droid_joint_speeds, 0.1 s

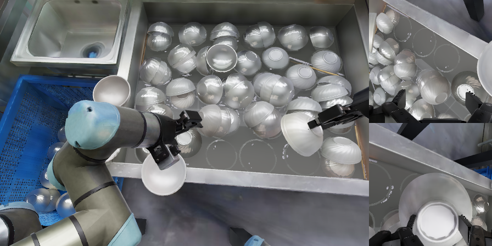R joints 55 -78 103 -89 -73 -53, 463 -398 311, -18 50 -85, -20 83 53, 63. L joints 38 -92 128 -157 -96 -86, 403 -16 352, 23 -46 -86, -48 72 -51, 88. Camera 246 -47 901, 32 7 -94, 7 -100 -5

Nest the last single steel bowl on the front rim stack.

[0.19, 0.57, -0.52, 1.07, 0.54, -0.51, 0.74, 0.24, 0.32, 0.32, -1.62, -0.37, 0.17, 0.00]
